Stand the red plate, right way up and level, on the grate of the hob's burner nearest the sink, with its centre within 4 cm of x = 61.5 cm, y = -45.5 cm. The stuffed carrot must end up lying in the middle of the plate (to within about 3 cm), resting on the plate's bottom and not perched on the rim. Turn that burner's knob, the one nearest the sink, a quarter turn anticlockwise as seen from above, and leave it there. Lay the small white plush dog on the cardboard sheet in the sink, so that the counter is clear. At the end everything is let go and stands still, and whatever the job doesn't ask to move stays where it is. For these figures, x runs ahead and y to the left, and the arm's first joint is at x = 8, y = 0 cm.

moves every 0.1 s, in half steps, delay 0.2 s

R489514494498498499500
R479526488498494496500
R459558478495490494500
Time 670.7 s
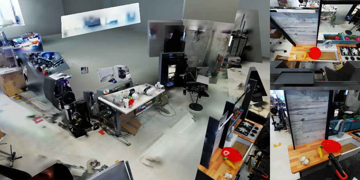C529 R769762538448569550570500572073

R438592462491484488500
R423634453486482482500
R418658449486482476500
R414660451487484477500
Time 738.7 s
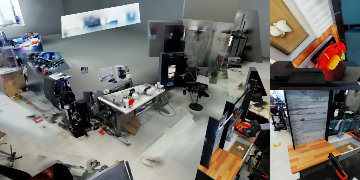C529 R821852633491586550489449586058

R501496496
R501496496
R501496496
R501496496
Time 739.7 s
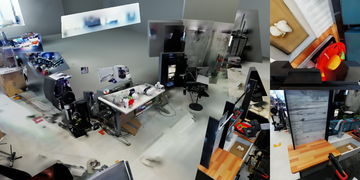C529 R822852631491587548488451586060

R503392482507500501500
R505386481510500500500
R506388476509500502500
R505396474507500501500
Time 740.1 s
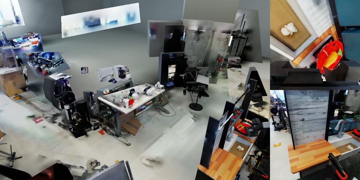C529 R822844626491588546488453587060

R504418478
R503436482
R503460490
R502474491
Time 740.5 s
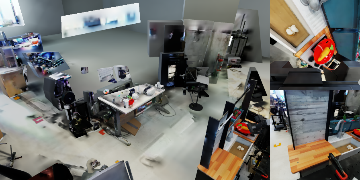C529 R823831623491587549488451586060

R501480493
R501478496
R501476498
R500474500
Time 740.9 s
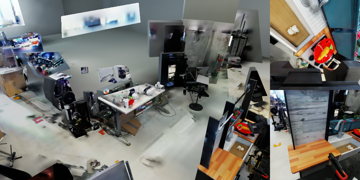C529 R823830622491587548488451587060

R500476503
R499480504
R499490504
hold
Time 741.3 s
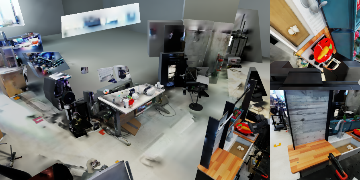C529 R823827621491587549488451586060

R500504500
R500504500
hold
hold
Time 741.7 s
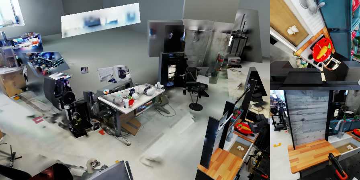C529 R823826621491587549488450586060

hold
hold
hold
hold
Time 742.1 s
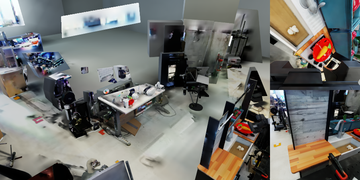C529 R823826621491587549488450586060

hold
hold
hold
hold
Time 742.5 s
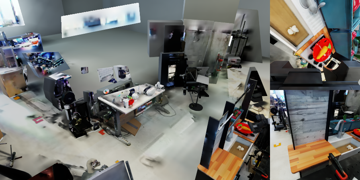C529 R823826621491587549488450586060

hold
hold
hold
hold
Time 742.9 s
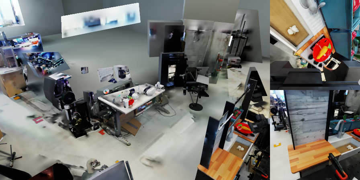C529 R823826621491587549488450586060

done
